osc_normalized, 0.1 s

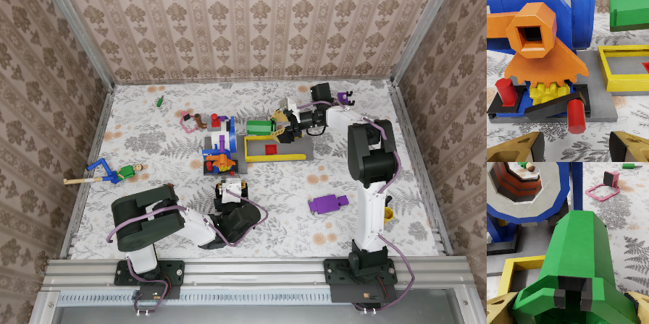R 451 -78 98, 4 93 -36, 100 -6 -4, 63. L 254 63 72, 97 3 -25, 3 -100 -1, 42. Camera -158 1 948, 49 3 -87, 0 -100 -3

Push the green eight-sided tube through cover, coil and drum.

[-0.034, 0.019, -0.002, 0.021, -0.005, 0.026, 0.53, 0.000, 0.000, 0.000, 0.000, 0.000, 0.000, 0.10]
